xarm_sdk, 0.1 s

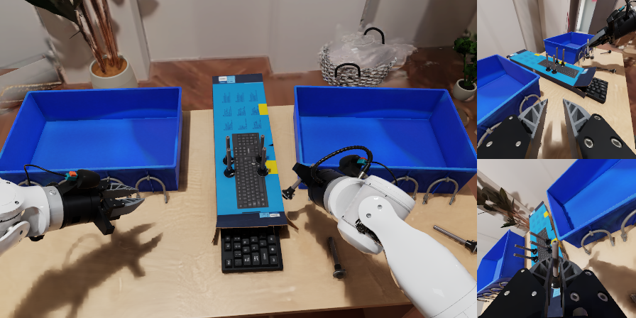R 553 -142 135, 74 26 -62, -22 -78 -58, 8. L 500 200 150, 50 -69 -52, -81 -59 0, 22. Camera 81 -5 796, 62 0 -78, 0 -100 0
right.set_servo_cartesian([552.6, -142.0, 135.1, -137.0, -31.3, -41.7])
right.set_gripper_position(85)
left.set_servo_cartesian([499.9, 200.0, 150.5, 179.6, -58.5, -53.4])
left.set_gripper_position(227)

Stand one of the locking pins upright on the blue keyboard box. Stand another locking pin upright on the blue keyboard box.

right.set_servo_cartesian([560.1, -107.5, 137.8, -137.6, -40.1, -36.8])
right.set_gripper_position(0)
left.set_servo_cartesian([499.8, 199.9, 150.4, 179.7, -58.5, -53.6])
left.set_gripper_position(232)
